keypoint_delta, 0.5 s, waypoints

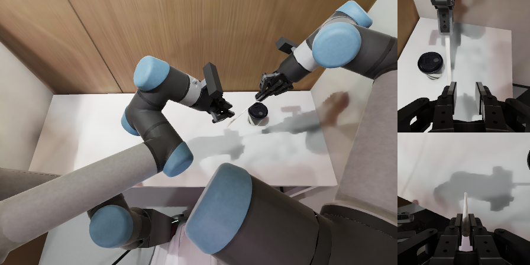R 195 532 399, -50 86 -9, 85 51 15, 9. L 81 532 347, 70 71 12, 17 0 -99, 24. Camera 869, -2 89 45, 100 2 0

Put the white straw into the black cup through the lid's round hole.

R503494523529520505541515507 L480480500501499500501499500
